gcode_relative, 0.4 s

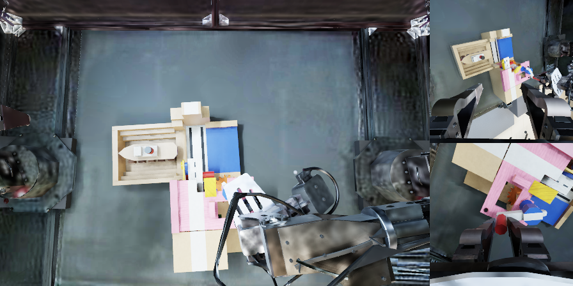R -76 -62 221, -1 0 -100, 87 50 -1, 16. L 61 254 398, 1 -55 -84, -10 -83 54, 58. Camera 0 1 699, 12 0 -99, 1 -100 0

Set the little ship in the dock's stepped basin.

T1 G91 G1 X0.0 Y0.0 Z0.0 A0.0 B0.0 C0.0 S0.0
T2 G91 G1 X-0.4 Y-0.5 Z-0.4 A0.0 B0.0 C0.0 S58.6
